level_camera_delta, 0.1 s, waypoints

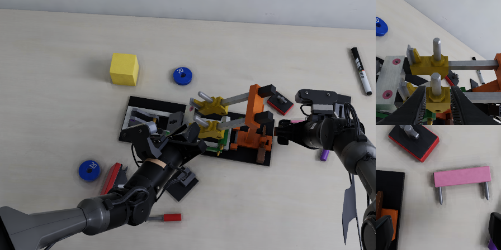R 266 886 371, -4 92 38, 100 7 -6, 91. L 1 785 335, 49 36 80, 71 -69 -12, 25. Camera 951, 0 91 41, 100 0 0

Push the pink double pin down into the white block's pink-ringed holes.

R522502530481493495501 L500500500501500500501
